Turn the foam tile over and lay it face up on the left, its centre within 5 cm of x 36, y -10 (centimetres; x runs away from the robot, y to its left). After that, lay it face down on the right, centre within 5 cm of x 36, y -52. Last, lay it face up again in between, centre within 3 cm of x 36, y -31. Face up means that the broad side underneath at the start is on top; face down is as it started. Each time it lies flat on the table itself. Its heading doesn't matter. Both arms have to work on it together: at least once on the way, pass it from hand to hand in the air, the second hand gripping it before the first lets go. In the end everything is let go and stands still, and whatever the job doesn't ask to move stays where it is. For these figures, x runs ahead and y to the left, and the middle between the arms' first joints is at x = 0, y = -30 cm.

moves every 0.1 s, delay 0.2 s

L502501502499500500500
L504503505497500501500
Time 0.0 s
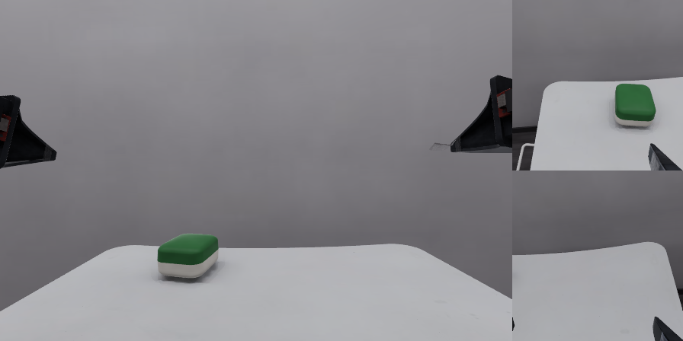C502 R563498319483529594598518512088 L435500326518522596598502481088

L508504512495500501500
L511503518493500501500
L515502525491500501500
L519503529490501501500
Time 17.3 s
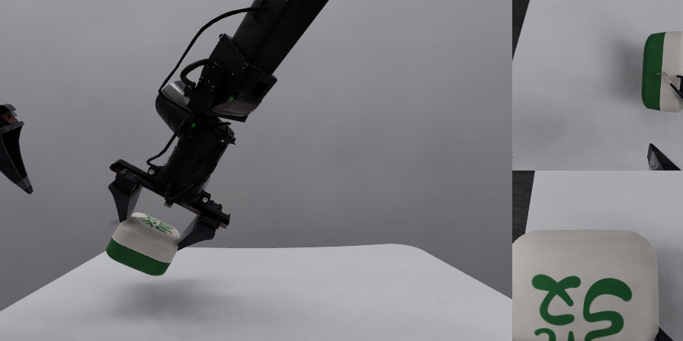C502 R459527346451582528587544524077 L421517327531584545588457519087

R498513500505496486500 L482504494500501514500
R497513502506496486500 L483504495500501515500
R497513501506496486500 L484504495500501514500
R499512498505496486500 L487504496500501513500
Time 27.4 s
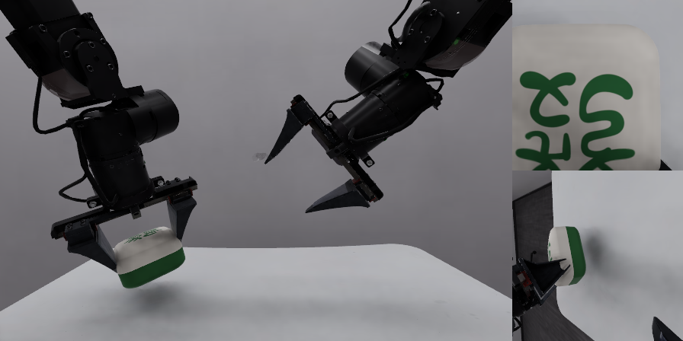C502 R513506343424559527561580498087 L467535342517590540584465542078

R502498501495505513500 L534472503504502476500
R502499500494505513500 L534470503504502476500
R502499500494505513500 L533469503504503475500
R502498501494505514500 L534469503504503475500
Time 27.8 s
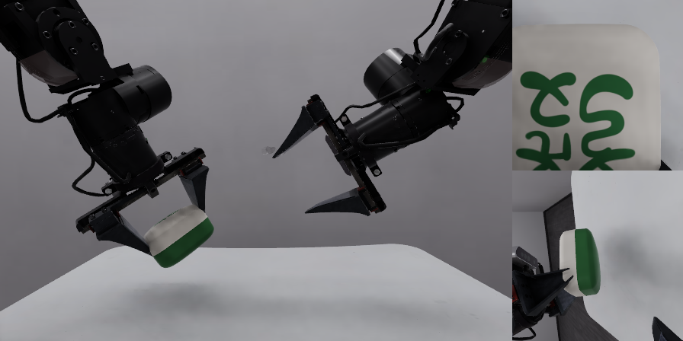C502 R515505343417547530546588489087 L478527342542581542571442541078

R502498501494505514500 L534468503504503475500
R502498501495505514500 L534469503504503475500
R502498501495505513500 L533471502504503476500
R501498501497503509500 L524478502504503482500
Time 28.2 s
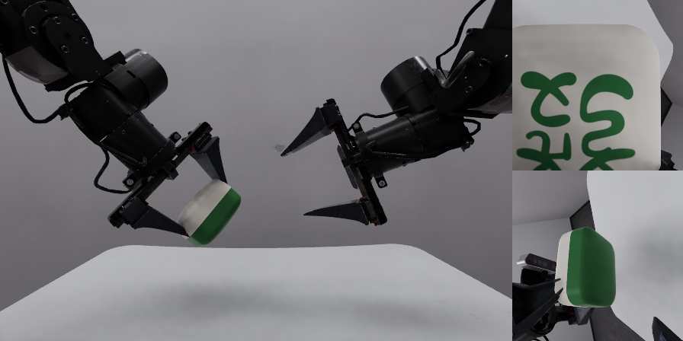C502 R516505343412535533530593480087 L490518342563565542552424539078

R502498501497503508500 L521484501503503484500
R502499500496503508500 L520486501503502484500
R502500500496503508500 L521486501504503484500
R501499501498502505500 L516486502504502488500
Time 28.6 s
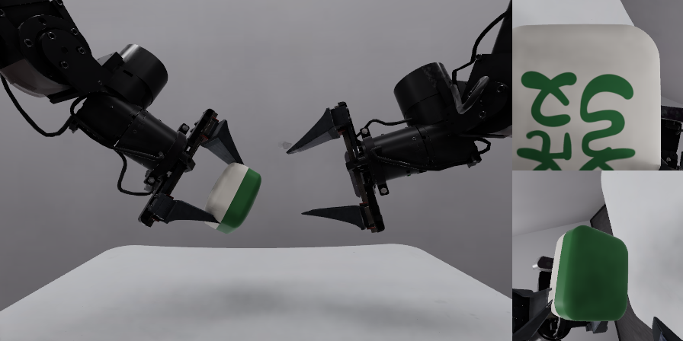C502 R517505343410526535518595475087 L497514342575551542537415538078

R501499501498502505500 L513487501504502487500
R502500500498502505500 L512489500504503487500
R502501499497502506500 L513489500504503486500
R501500500497502506500 L513486501505503486500
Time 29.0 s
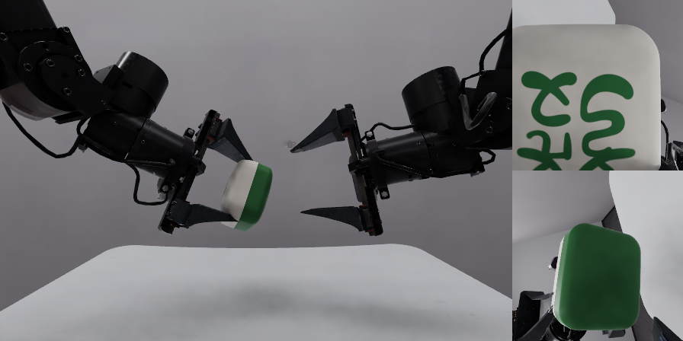C502 R518505343410521537511596473087 L502513343581541542526411537078

R501500500497502506500 L512486501505503482500
R502500500497503506500 L512486499505504479500
R502500500498502505500 L509485499505503482500
R502500501499502504500 L505483500505502486500
